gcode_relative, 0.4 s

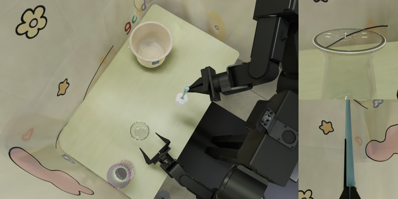R 301 18 484, 65 53 -55, -63 77 0, 1. L 318 227 140, 97 -24 -1, -24 -97 1, 99. Camera 320 226 1167, 10 -16 -98, -84 -54 0

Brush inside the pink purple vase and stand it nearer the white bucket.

T1 G91 G1 X0.0 Y0.0 Z0.0 A0.0 B0.0 C0.0 S0.0
T2 G91 G1 X-34.9 Y82.2 Z18.1 A0.3 B-0.3 C14.5 S100.0
